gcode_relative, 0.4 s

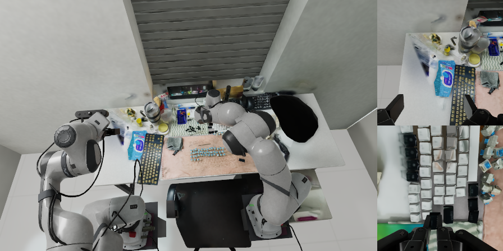R 592 -135 28, -1 0 -100, -100 5 1, 12. L 349 410 458, 48 1 -88, -1 -100 -1, 88. Camera -110 40 1320, 47 -2 -88, -7 -100 -2

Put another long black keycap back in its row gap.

T1 G91 G1 X-2.8 Y-1.6 Z-6.2 A0.0 B0.0 C0.0 S0.3
T2 G91 G1 X0.0 Y0.0 Z0.0 A0.0 B0.0 C0.0 S87.9
